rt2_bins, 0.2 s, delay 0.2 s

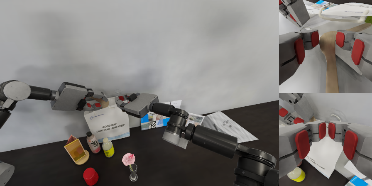R 682 131 368, 63 69 -37, 74 -67 1, 17. L 669 219 350, 53 -57 -62, -17 65 -74, 38. Base. Camera 73 0 891, 79 0 -62, 0 -100 0

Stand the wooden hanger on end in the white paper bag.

0 128 128 128 128 128 128 215 128 128 126 128 128 128 165 128 128 128
